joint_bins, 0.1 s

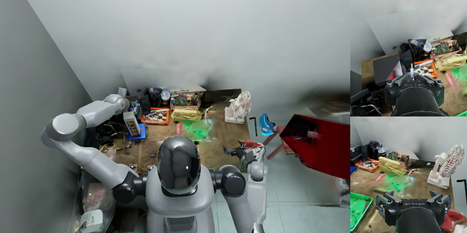R joints -120 74 72 135 20 -33 -38, 302 -347 242, 79 21 -57, 25 -97 0, 102. L joints 105 48 -44 -103 -133 21 -7, 582 256 339, 52 -18 -83, -32 -95 0, 9. Camera -193 9 1502, 49 -1 -87, -6 -100 -2

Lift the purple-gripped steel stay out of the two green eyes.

128 128 128 128 128 128 128 255 128 128 128 128 128 128 128 74
